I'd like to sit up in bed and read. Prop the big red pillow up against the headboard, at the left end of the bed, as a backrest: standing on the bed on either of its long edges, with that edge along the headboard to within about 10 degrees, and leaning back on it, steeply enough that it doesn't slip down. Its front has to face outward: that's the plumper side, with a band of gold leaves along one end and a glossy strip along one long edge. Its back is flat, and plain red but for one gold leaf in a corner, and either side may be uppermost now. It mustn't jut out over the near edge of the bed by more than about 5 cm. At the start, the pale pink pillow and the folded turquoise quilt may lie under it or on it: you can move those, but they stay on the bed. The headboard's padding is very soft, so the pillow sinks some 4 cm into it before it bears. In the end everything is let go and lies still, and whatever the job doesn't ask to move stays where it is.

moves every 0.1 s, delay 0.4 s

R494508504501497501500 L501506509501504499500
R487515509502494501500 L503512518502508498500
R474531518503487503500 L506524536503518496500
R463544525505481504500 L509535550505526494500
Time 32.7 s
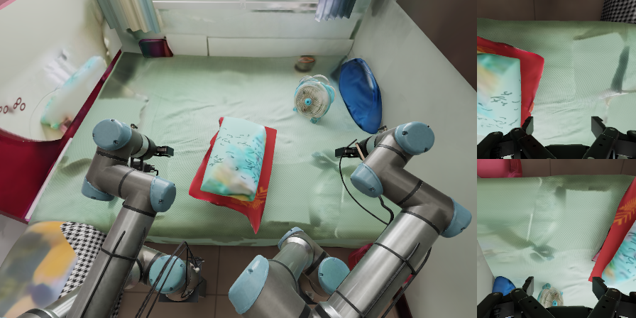C556 R602669366502588547400501503088 L424671368498589545400498500088

R452559533507474506500 L512547565506535492500
R444569537508470507500 L514556574508542490500
R438576539509466508500 L517564578510548488500
R435580540510464508500 L518569579511552487500
R434583539510461509500 L520571574512555486500
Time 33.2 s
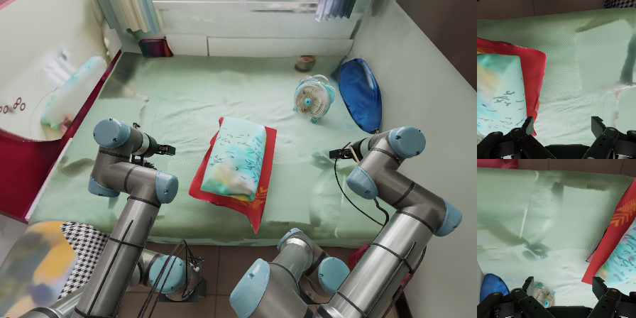C556 R595677370495587549400498492088 L426677377509588546401502516088

R433585537511459509500 L522573569512557486500
R433586535511457510500 L524571561513558485500
R433587533512455510500 L526571554513558485500
R434588530513452511500 L527570544513558485500
R435589527514450512500 L529569536512558485500
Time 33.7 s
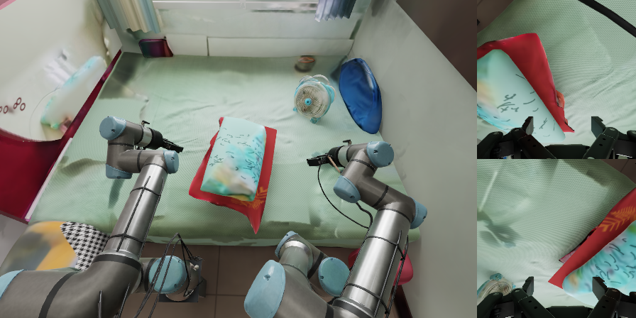C556 R577700383469581550411493455088 L433698400544581539424510564088

R440585522514450512500 L528565525511555485500
R445581517513451512500 L528561517511553485500
R457565512511459510500 L524550510509543488500
R467552508509466508500 L520539505507535490500
R479535505506477506500 L514526502505523493500
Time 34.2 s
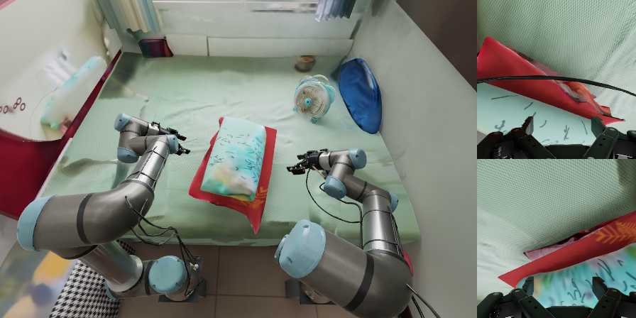C556 R558727393438570536444493417088 L441719413571569511477508597088

R487521503504486504500 L509516501503514496500
R493511502502493502500 L505508500501507497500
R497505501501496501500 L503504500501503499500
R498502501 L502502500
hold
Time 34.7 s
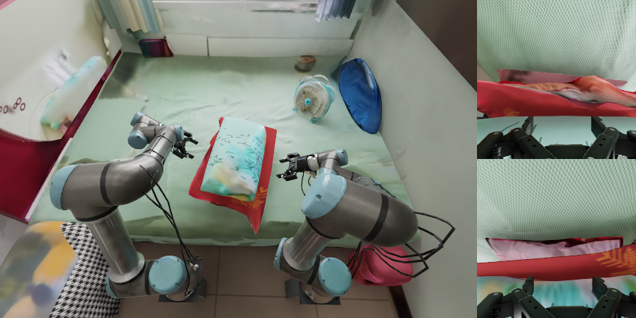C556 R547743396423561517478499402088 L447732415578561487516501599088

hold
hold
hold
hold
hold
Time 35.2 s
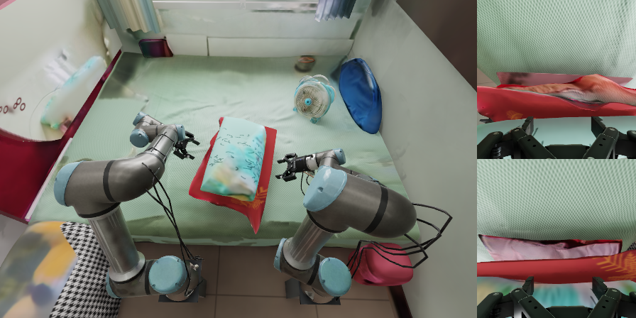C556 R546745396421560514482500402088 L448732415578561485519500598088

hold
R493503502500501498500 L505503500500500503500
R486506505500501495500 L511507500501500507500
R476511509499501492500 L520512501502500512500
R468515512498501490500 L527516501503500516500
R463517514498501488500 L529516501503499517500
R460518516498502487500 L528515500503499516500
R463515514498502489500 L525511500502499513500
